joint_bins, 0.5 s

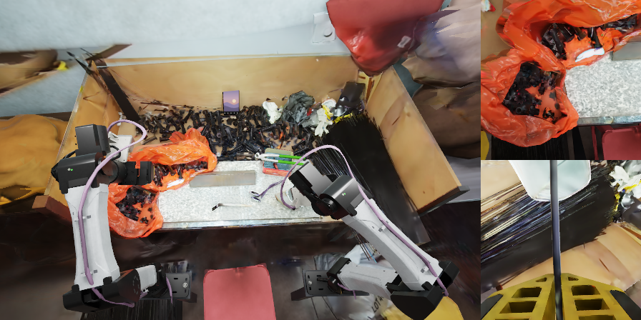R joints 40 70 78 -84 40 -61, 231 -240 265, 55 -38 -74, 83 22 51, 3. L joints 12 76 98 -84 5 12, 269 338 309, 46 1 -89, -1 -100 -2, 94. Camera -88 29 972, 51 -1 -86, -2 -100 0

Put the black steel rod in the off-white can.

121 119 107 146 127 119 0 128 128 128 128 128 128 255
